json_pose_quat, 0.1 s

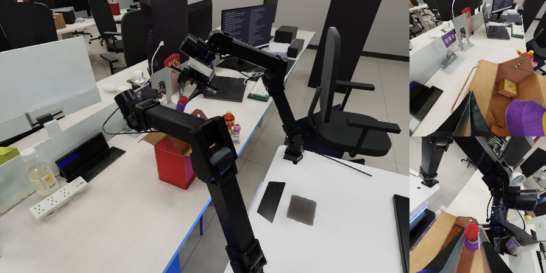R 347 34 338, -3 86 -51, 85 29 43, 23. L 474 40 229, 33 -80 -50, -93 -37 -2, 0. Camera -26 613 688, 37 -72 -59, -89 -46 0
{"right": {"position": [0.347, 0.034, 0.338], "rotation": [0.252, -0.420, -0.762, -0.423], "gripper": 0.023}, "left": {"position": [0.474, 0.040, 0.229], "rotation": [0.275, 0.715, -0.488, 0.419], "gripper": 0.000}}

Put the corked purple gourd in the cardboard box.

{"right": {"position": [0.351, 0.031, 0.334], "rotation": [0.244, -0.429, -0.763, -0.418], "gripper": 0.000}, "left": {"position": [0.472, 0.039, 0.230], "rotation": [0.280, 0.714, -0.487, 0.418]}}
